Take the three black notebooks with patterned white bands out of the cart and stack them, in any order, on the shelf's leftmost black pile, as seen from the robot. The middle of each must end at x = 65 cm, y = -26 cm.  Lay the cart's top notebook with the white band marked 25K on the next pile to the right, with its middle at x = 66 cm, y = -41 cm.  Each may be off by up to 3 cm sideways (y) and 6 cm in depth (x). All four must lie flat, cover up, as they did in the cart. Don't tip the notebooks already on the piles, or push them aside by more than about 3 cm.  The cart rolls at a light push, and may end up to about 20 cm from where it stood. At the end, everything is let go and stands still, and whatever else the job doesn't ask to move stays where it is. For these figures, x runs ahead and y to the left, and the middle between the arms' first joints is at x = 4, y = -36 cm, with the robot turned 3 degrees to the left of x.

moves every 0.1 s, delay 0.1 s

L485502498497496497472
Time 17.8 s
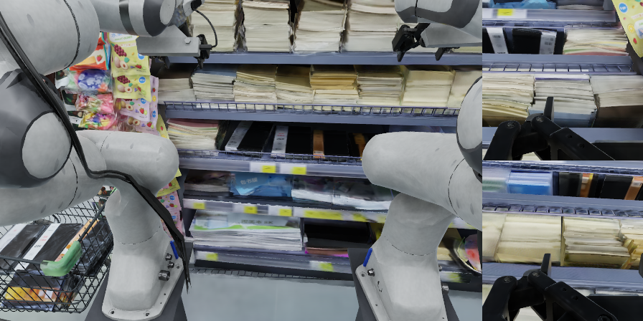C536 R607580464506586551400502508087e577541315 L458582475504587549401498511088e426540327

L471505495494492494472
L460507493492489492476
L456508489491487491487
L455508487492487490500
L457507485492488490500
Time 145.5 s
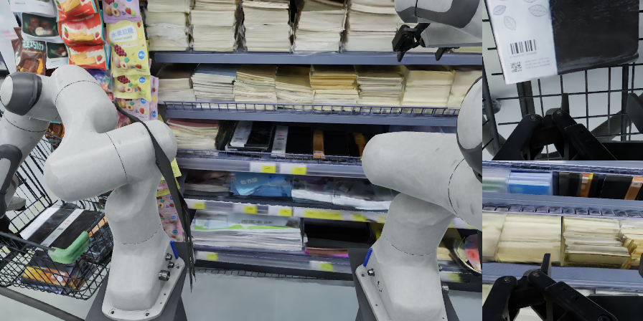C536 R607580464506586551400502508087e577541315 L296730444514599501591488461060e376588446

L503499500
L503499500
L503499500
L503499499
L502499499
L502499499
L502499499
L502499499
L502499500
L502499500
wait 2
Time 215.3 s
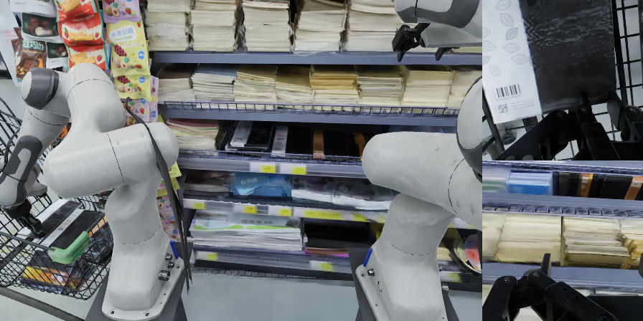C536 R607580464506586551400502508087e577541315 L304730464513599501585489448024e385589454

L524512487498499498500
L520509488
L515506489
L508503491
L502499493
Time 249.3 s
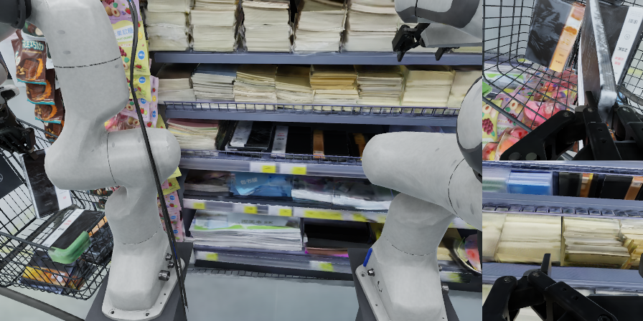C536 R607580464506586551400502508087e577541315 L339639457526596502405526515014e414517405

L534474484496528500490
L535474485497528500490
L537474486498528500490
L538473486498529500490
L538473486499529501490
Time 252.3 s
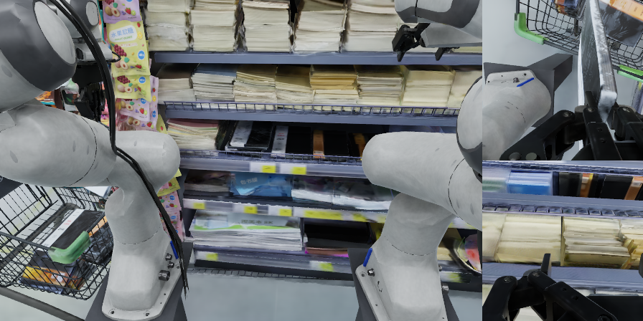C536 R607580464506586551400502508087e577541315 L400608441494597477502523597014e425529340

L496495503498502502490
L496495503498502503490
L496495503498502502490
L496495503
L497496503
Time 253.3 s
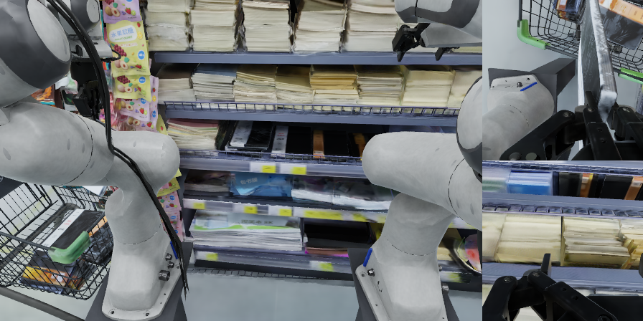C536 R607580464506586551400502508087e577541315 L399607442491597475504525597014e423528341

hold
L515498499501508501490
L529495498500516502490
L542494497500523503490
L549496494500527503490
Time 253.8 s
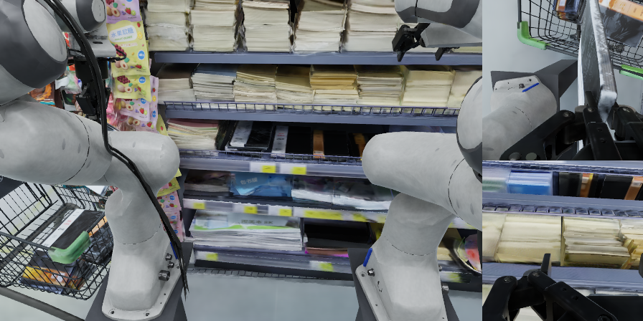C536 R607580464506586551400502508087e577541315 L404606443487596475514527595014e421529341

L552499492500529502490
L551502490499529501490
L551505489498529501490
L550506489497529501490
L549508489497529502490e479505502
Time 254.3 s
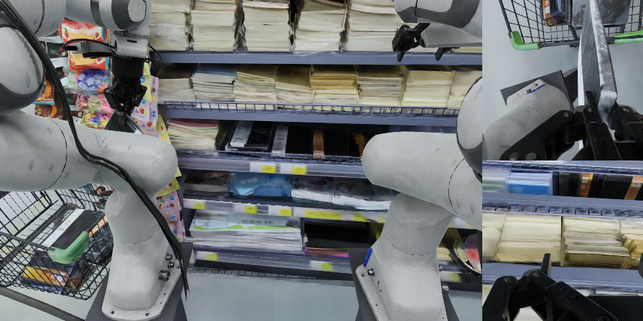C536 R607580464506586551400502508087e577541315 L423605442474594479545530584014e414530341

L548510489496529502490e480502507
L547512488495529502490
L546514488495529503490
L545516490495528504490
L545517492495528504490
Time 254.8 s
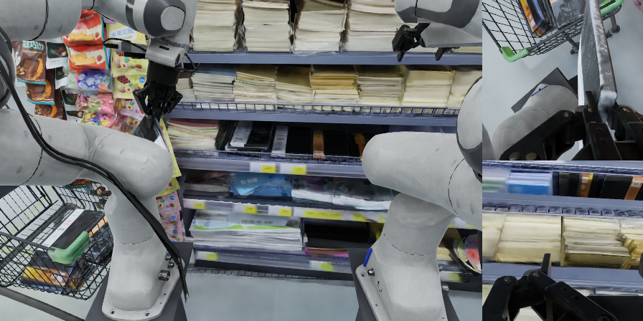C536 R607580464506586551400502508087e577541315 L440607440464592486570537561014e408529346

L544520494495528504490
L544522496495528504490
L542524498496528505490
L541525500496528505490
L539526502497528505490
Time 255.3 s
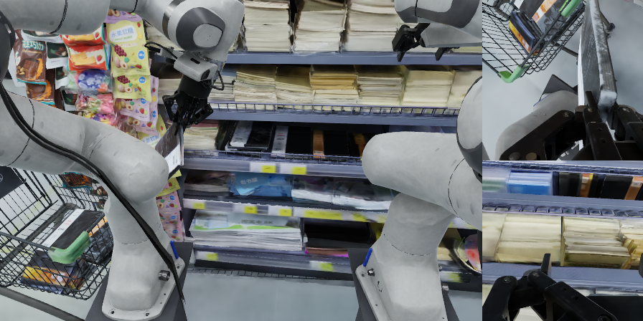C536 R607580464506586551400502508087e577541315 L456613438454589497584545532014e408524355

L537526505498528505490
L533525510499529506490
L530524514500529507490
L528523518501529507490
L526522520502529508490
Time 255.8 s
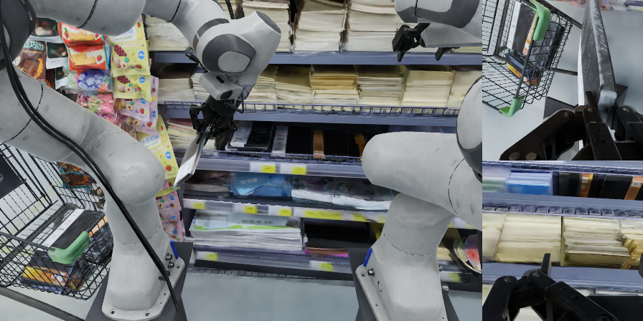C536 R607580464506586551400502508087e577541315 L469620440449585514586551501014e414519365

L525521523502528509490
L524520524502528509490
L523519525502527510490
L522518526502527511490
L522517526502526513490
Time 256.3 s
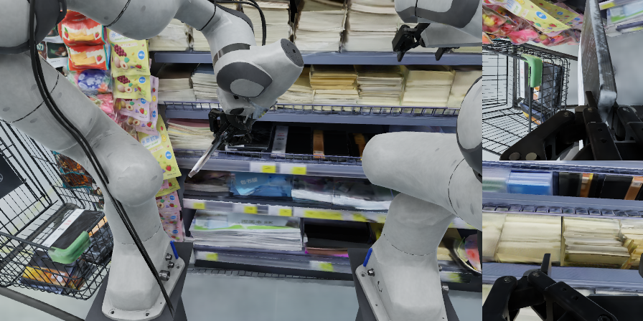C536 R607580464506586551400502508087e577541315 L478626449448578535575562476014e423515372

L522516526503526514490
L523516527503525515490
L523516527503525515490
L523517528503524516490
L523517529503523516490
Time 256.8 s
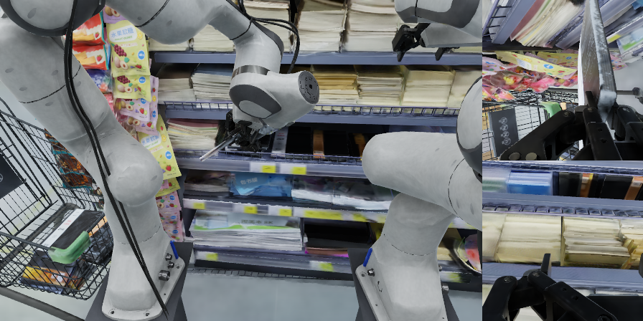C536 R607580464506586551400502508087e577541315 L487630459449564557552576460014e435513381

L524519530504522517490
L524521531505521517490
L523525533506519517490
L521527535508517517490
L513522526507511513490
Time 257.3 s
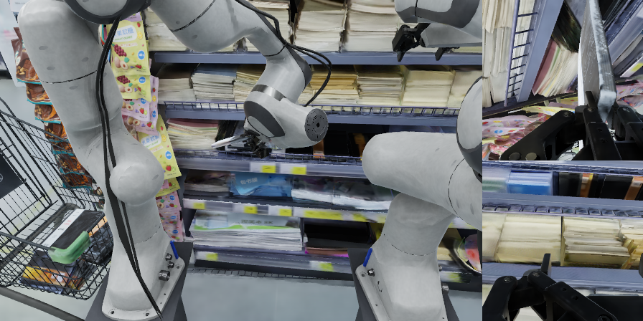C536 R607580464506586551400502508087e577541315 L497636471457548576522587457014e449515393

L510525526509509512490
L508527529511509511490
L506524527510508510490
L501530529512507510490
L497533531513506510490
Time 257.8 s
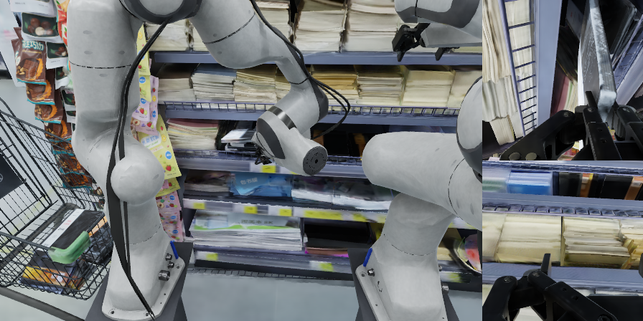C536 R607580464506586551400502508087e577541315 L504644481464532588504594467014e464522407

L494531529513505509490
L495529533510503506490
L497524537508501503490
L498518541507499501490
L496511533505498501490
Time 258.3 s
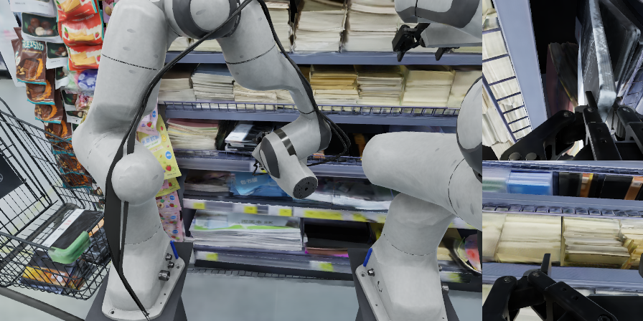C536 R607580464506586551400502508087e577541315 L505654494468518593497598481014e476533419

L495510529504498501490
L494510525503498501490
L493509523
L491509521
L490508517
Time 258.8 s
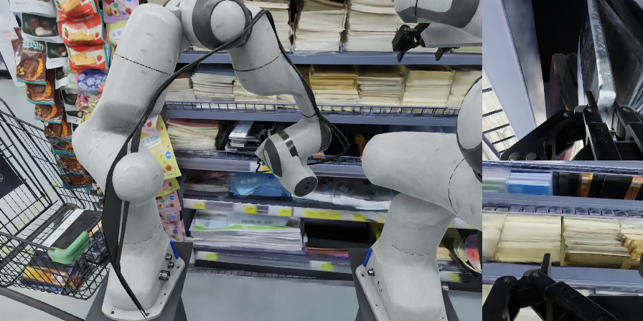C536 R607580464506586551400502508087e577541315 L507656505468513594498599485014e480539425

L489508514500498501490
L488507512
L488507510
L488507509
L488507509499498501490
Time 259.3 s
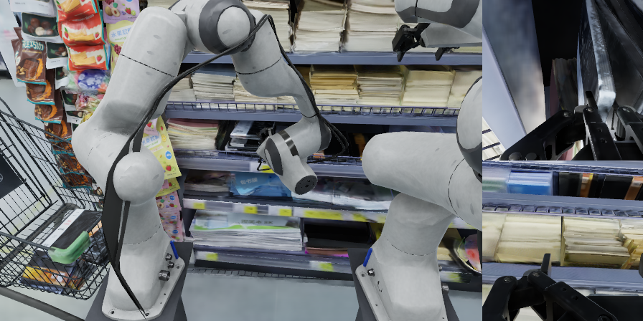C536 R607580464506586551400502508087e577541315 L508658510468511594498599487014e481542427

L488507508
L487506506
L486505503
L486504501
L486504500
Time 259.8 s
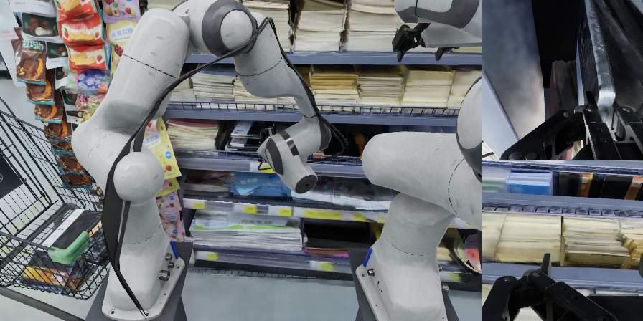C536 R607580464506586551400502508087e577541315 L509658512468511594498599488014e482543429

L486504500
L486504500
L487504499
L489503498
L493502497
L496501496
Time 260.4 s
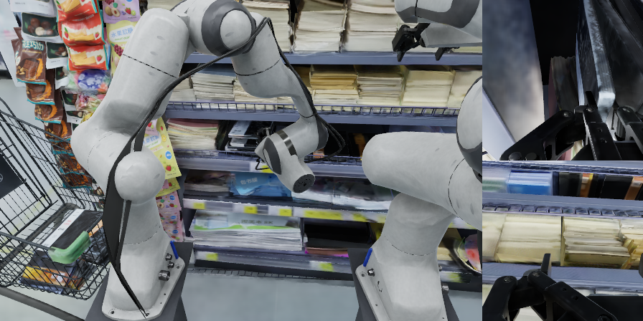C536 R607580464506586551400502508087e577541315 L505659513466511593497599487014e481543429

L499501496
L501500497
L502499497
L502499498
L502499498
L502499498
hold
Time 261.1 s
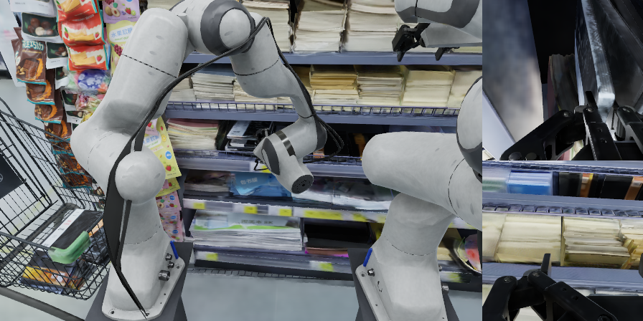C536 R607580464506586551400502508087e577541315 L505660512466512593497599487014e481543429

hold
hold
hold
hold
L500500501500500500515
L500500501500500500515
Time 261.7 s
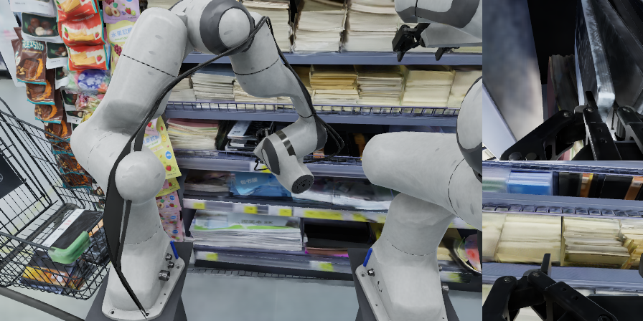C536 R607580464506586551400502508087e577541315 L505659511466512593497599486014e480543429

L500500501500500500515
L499499502501500500506
L499502501
L498502501
L498502501
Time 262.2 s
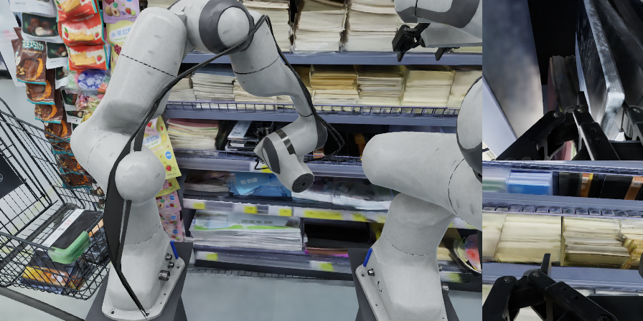C536 R607580464506586551400502508087e577541315 L505659511466512593497599486029e479541429

L498502501
L498502501
L498502501
L498502501
L498503501494500501500
L499505501488500502500
L499505498484500503500
L498505496481499503500
L496504489483499502500
L495503483487499501500
L494501474491499500500
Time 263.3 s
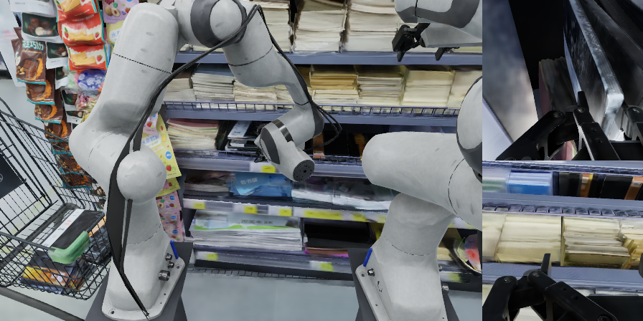C536 R607580464506586551400502508087e577541315 L505659512466525591494596472029e476538428

L494499467494500500500
L494496461495500500500
L494494457496500500500
L484485461502497499500
L474477466507493498500
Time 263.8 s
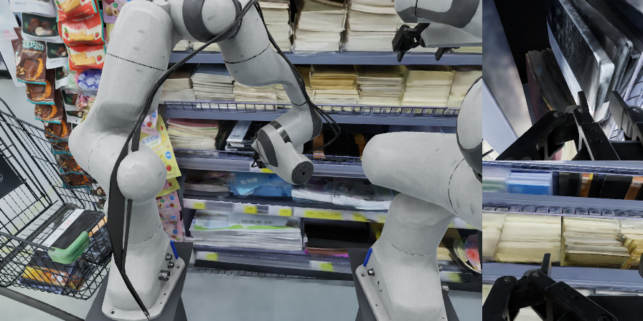C536 R607580464506586551400502508087e577541315 L502661501465529589493594466029e474535425

L465472470512490497500
L471475476511492498500
L471475477511492498500
L468475476512491498500
L464473474513489497500
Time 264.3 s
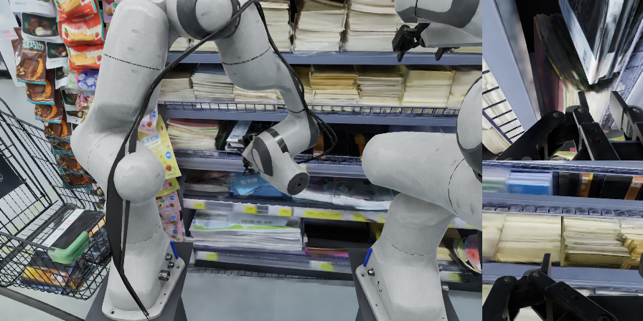C536 R607580464506586551400502508087e577541315 L489656492455519587497597477029e474532421

L472476478511492497500
L472476478511492498500
L469474477512491498500
L465473475513490498500
L472477479511492498500
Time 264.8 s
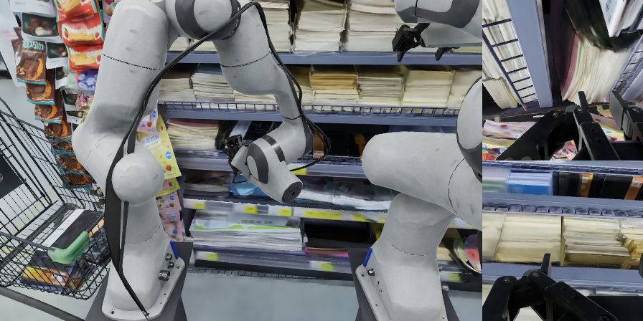C536 R607580464506586551400502508087e577541315 L475651485444509582500599489029e475532419

L471477479511493499500
L469476479512492499500
L464474477514491499500
L471477481512493499500
L470477483512493499475
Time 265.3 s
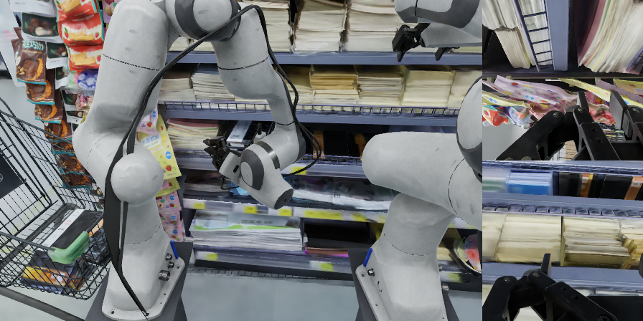C536 R607580464506586551400502508087e577541315 L462645478435498576500600503029e475532419

L467476483513493500475
L463475483515491500479
L470479485513493500490
L470479487513494500500
L467478488514494501500
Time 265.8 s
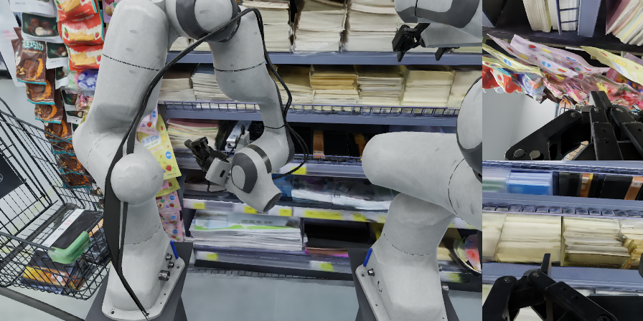C536 R607580464506586551400502508087e577541315 L448639474428487568498599517004e475532419

L462477487516493502500
L470481489513495502496
L470482491514495502514
L468482492515496503500
L462480492517495503500
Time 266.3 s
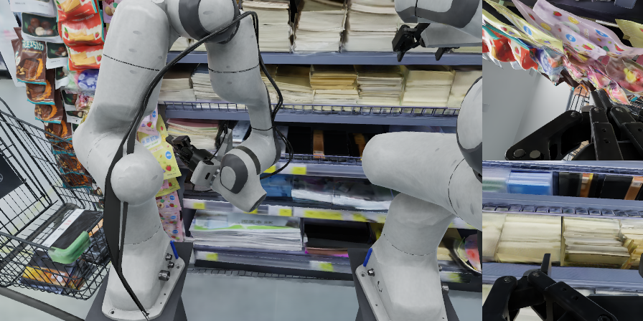C536 R607580464506586551400502508087e577541315 L435632471424475560495594533014e474533421

L469484493514496503491
L468484493514497503486
L467482493515497504489
L463479493516497504500
L469483494513498504500
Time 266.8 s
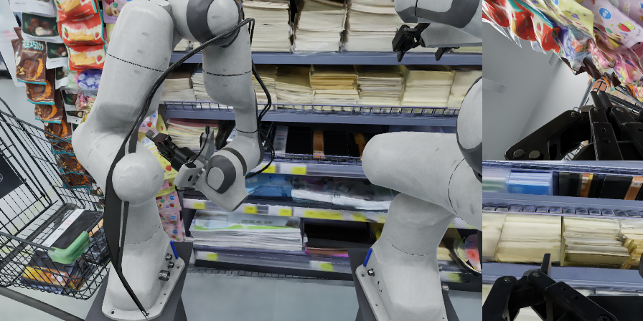C536 R607580464506586551400502508087e577541315 L420626469423462551489587549005e474535426

L469483494513498504500
L468481494514499504496
L465479494515499505514
L471483495512500505500
L471482493511500505500
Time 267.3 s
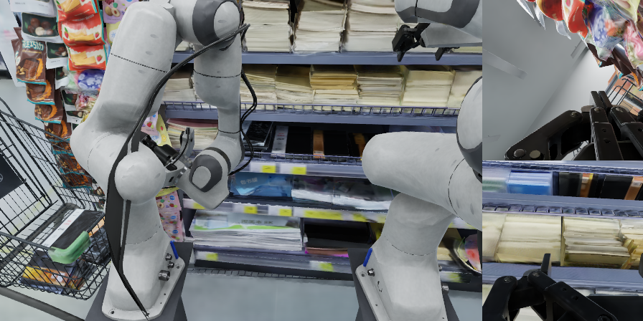C536 R607580464506586551400502508087e577541315 L406619466423451540483577562014e472537430

L470481491512500505491
L467478489513500505486
L473482491510500504489
L474482487510499504500
L474480484510499505500
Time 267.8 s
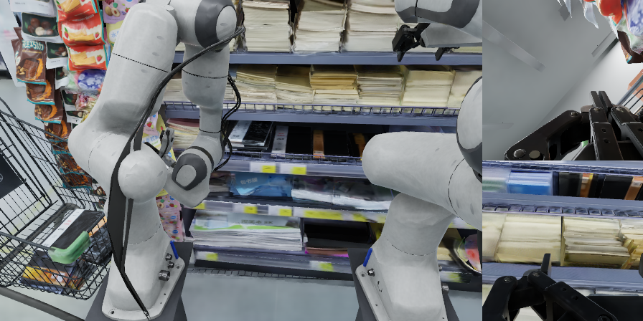C536 R607580464506586551400502508087e577541315 L393613461424442530477566571005e469538435

L471478480511498505500e483501513
L477482483509499505496e484500511
L477482480510497504514
L477481477510497504500
L476478473511496505500
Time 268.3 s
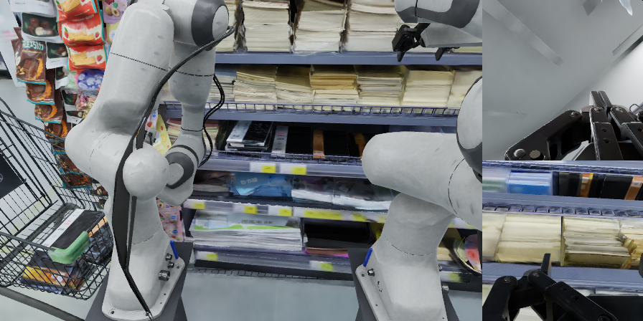C536 R607580464506586551400502508087e577541315 L383606452426435519471556578014e464538439

L482481476509496504491
L483481472510495504486
L485481467511494504489
L484479462512492504500
L487482468510493503500
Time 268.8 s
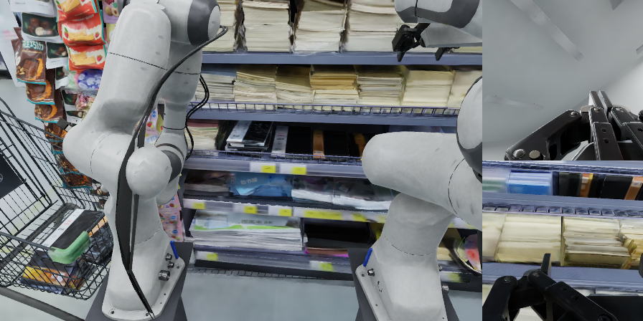C536 R607580464506586551400502508087e577541315 L374600442429430507463545581005e459538441

L488482465511492503500
L490482462513491503496
L490481459514491504514
L492484465512492503500
L495486469511492503500
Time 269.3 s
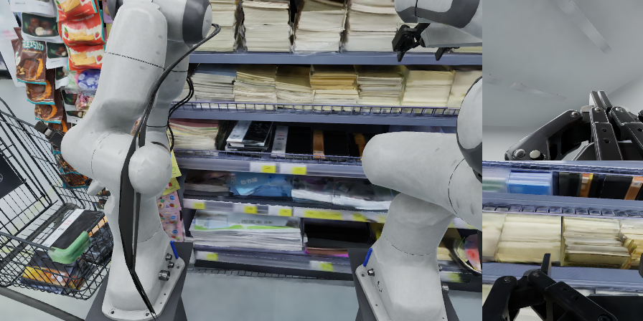C536 R607580464506586551400502508087e577541315 L369595429433426491453533582014e454537442

L498489473510493502491
L500490476509494502486e480486492
L501491479508495502489e481487491
L501492482507495501500
L502492485506495501500
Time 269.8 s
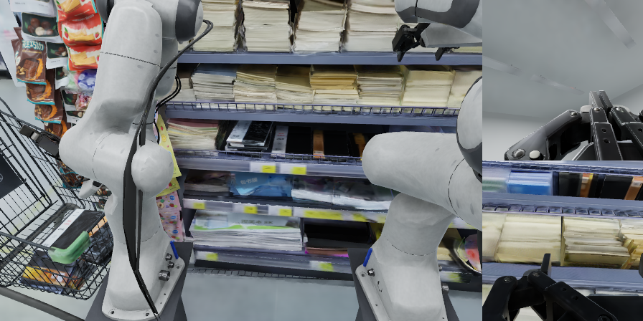C536 R607580464506586551400502508087e577541315 L367593420436426481447525581005e450535442

L503493487506496501500
L504493487506496501496
L503493488506497501514
L503493489505497501500
L503494491504497501500
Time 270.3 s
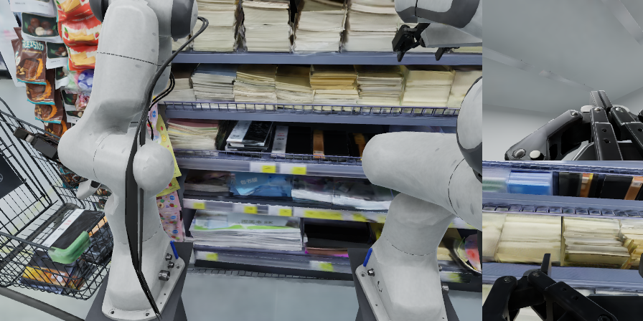C536 R607580464506586551400502508087e577541315 L366592417438426475444521580014e447534441

L504495494504498501491
L505495496503499501486
L505495497503499501489
L505496497
L504497498
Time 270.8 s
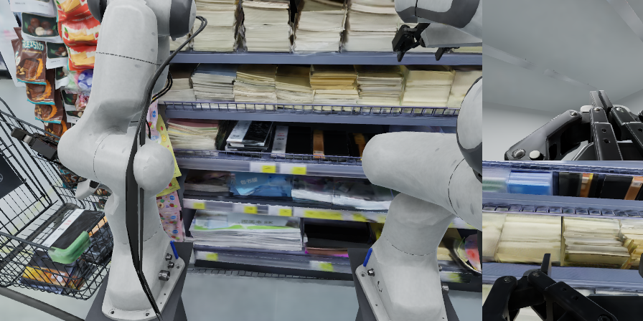C536 R607580464506586551400502508087e577541315 L366591415439425473442519579005e446533441

L503498499
hold
hold
hold
L499498486504495502496
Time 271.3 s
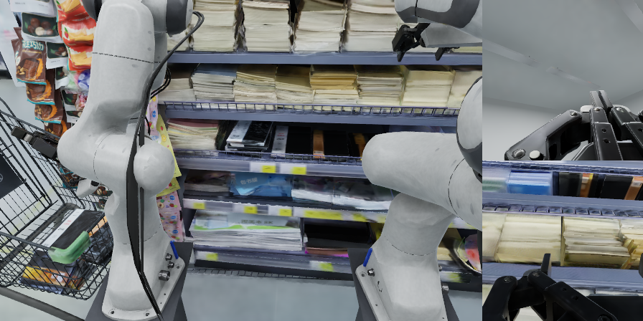C536 R607580464506586551400502508087e577541315 L367591415439426471442517579005e445532439

L497495470509490505514
L496495469510490505500
L494494465513487507500
L495495463516485509491
L496496463518483511486
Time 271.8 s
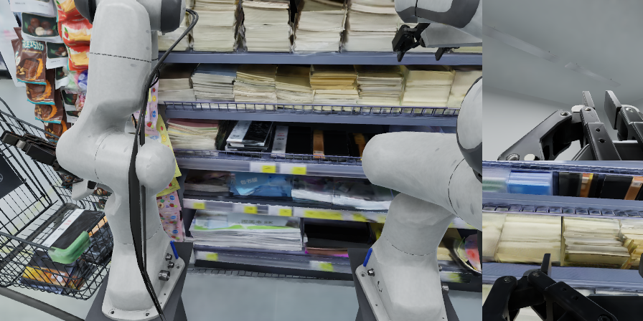C536 R607580464506586551400502508087e577541315 L367589404448426456432505573015e440531438

L496497464519481513489
L496498469519481514500
L495499473518481515500
L495501477518482517500
L495501480517483518496
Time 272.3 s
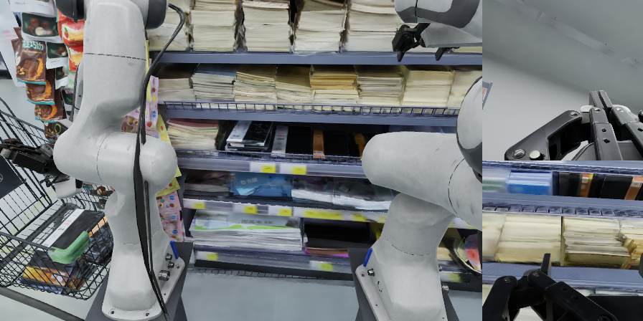C536 R607580464506586551400502508087e577541315 L367588391474432431418478553005e432529437

L495503484516483519514
L494504487515483519500
L493505491514483520500e480507507
L492506494513484521491e480509509
L492509497512484521486
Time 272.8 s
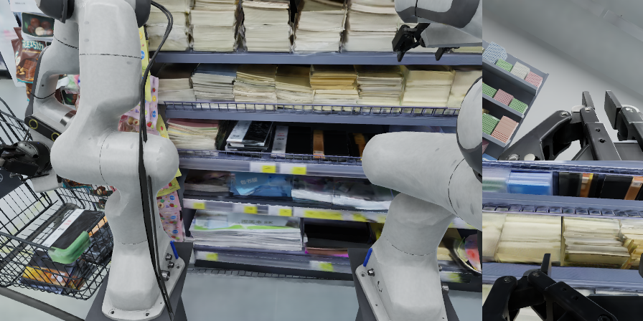C536 R607580464506586551400502508087e577541315 L367589384505446416416452526015e424529435

L492510500511483522489
L492515504510483522500
L490518507510484522500
L488524510510485522500
L486529512510485522496
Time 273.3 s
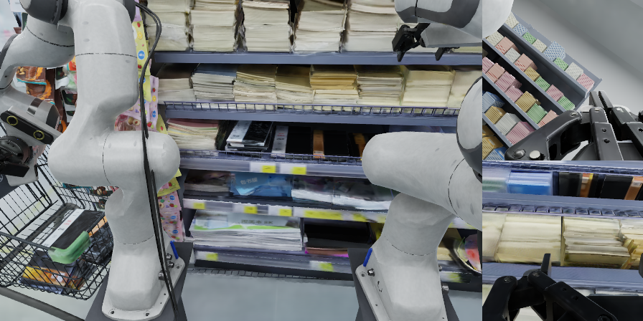C536 R607580464506586551400502508087e577541315 L369594383537465414428431496005e417530436

L484535515510486522514
L482539517509486522500
L479543520509486522500
L477546522509487522491
L477536516505491517486
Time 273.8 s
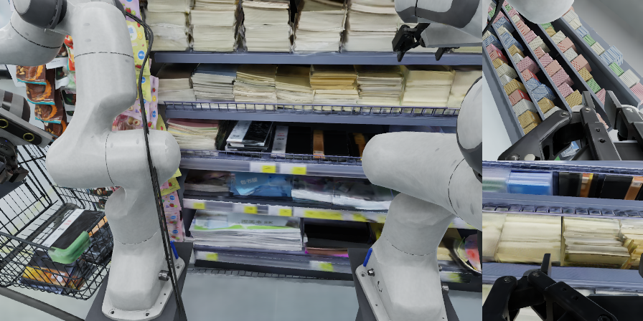C536 R607580464506586551400502508087e577541315 L368607390562491422449419469015e410535439

L476536516504492517489
L475539517505492518500
L476536516504494516500
L473538517504494517500
L471541518504493518496
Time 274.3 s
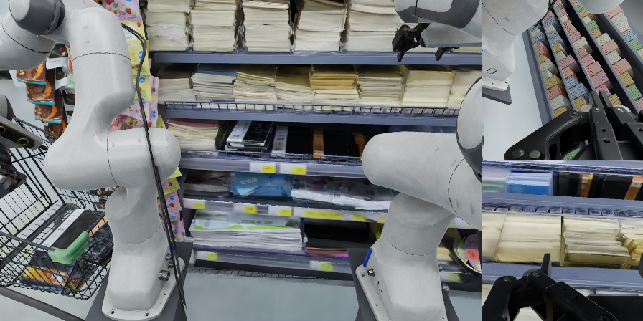C536 R607580464506586551400502508087e577541315 L365619397572509431468416455005e405540442

L472539516504493517514e484519510
L470541517504493517500e482520509
L468543518504492518500
L469542518503493517491
L467543518503493517486
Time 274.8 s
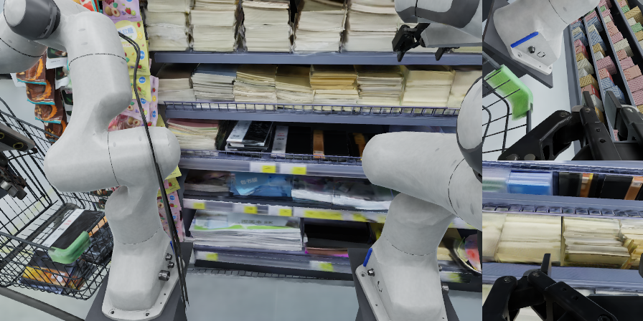C536 R607580464506586551400502508087e577541315 L359632405578529444490418444015e400543442

L466545519503493517489
L467545518503493517500
L466546518503492517500
L465547518503492517500
L465547518503492517496
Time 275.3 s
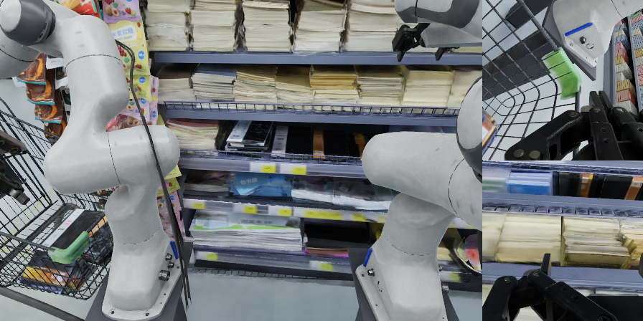C536 R607580464506586551400502508087e577541315 L353646414578547459512424436005e396546442

L465548517503492517514
L465549516503492517500
L465549516503492516500e485516502
L465550514503491516491e485516502
L465550514503491516486
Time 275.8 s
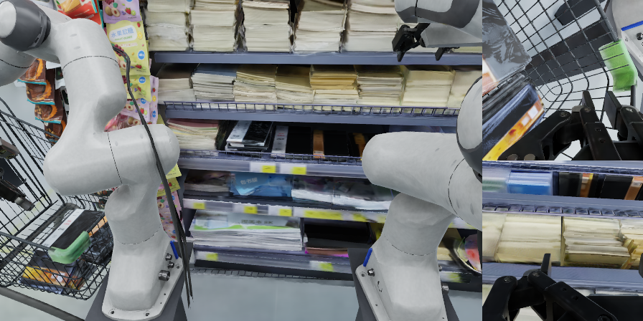C536 R607580464506586551400502508087e577541315 L345660424574563475533435432015e392549442

L465550512503491517489
L466552510502491517500
L468554509501491517500
L470554507501490517500
L471556504500490518496
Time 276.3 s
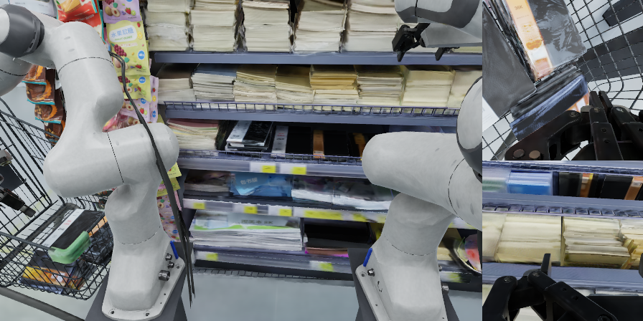C536 R607580464506586551400502508087e577541315 L336675432564576492553448433005e389551441

L471556502500490518514
L472555500499490518500e493517506
L473556497498490518500e494517507
L473556494497489519491
L475553492496490518486
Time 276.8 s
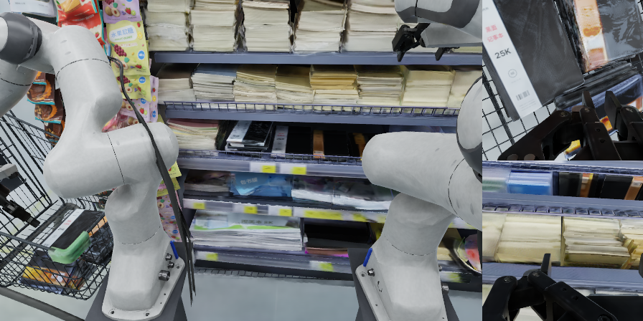C536 R607580464506586551400502508087e577541315 L329693438549587505571464440015e387555443

L477553487494490519489
L478550485492491519500
L480546482492492518500
L483537481492494514500
L485531479491495513496
